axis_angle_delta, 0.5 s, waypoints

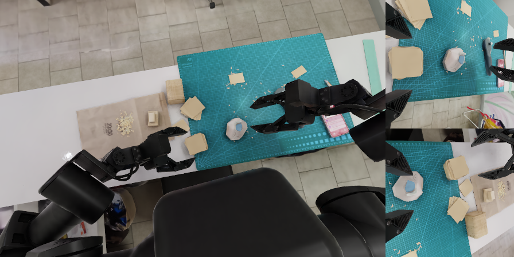R 270 -192 132, 12 57 -81, 98 -21 0, 57. L 221 22 86, 10 -74 -67, -99 -13 0, 81. Camera 159 20 719, 18 -3 -98, -17 -99 0

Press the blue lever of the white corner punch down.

right position: 0.0 0.0 0.0; rotation: 0.52 0.06 0.85 0.1; gripper: 6.2
left position: 0.0 2.4 3.5; rotation: -0.40 -0.91 0.11 1.0; gripper: 8.2
